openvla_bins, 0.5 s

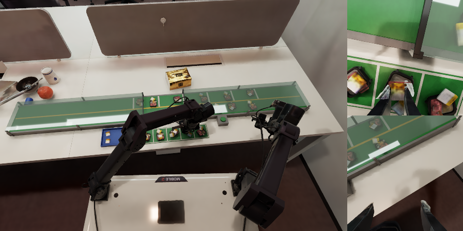R 417 38 809, 26 -7 96, 91 35 -22, 57. L 70 64 948, -8 29 95, 96 -23 16, 19. Camera 866, 1 -54 -84

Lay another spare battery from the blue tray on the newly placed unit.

128 128 128 128 128 128 168 128 129 130 128 128 128 0
